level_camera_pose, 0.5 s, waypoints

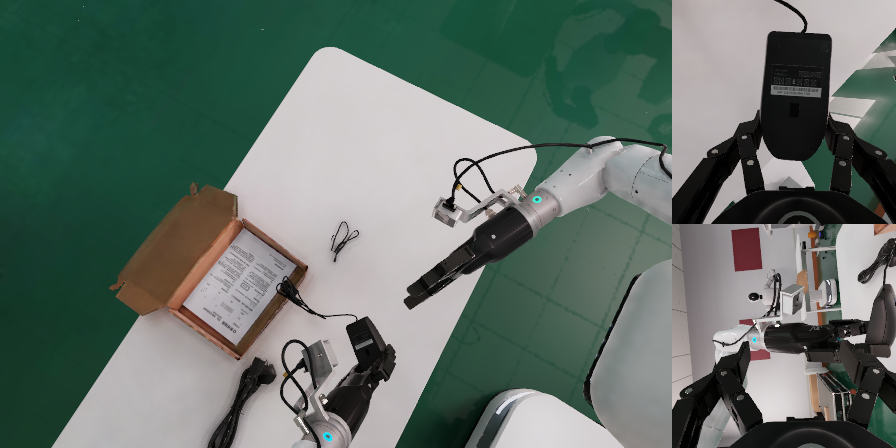R 119 912 149, -83 2 -56, 6 100 -5, 87. L 77 1056 66, 37 77 51, 73 -58 36, 59. Camera 1191, 0 96 29, 100 0 0
R530728287417502444506600495087 L519764266537577551573442536059

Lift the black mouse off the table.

R530728287417502444506600495088 L521745270543539581531409527017
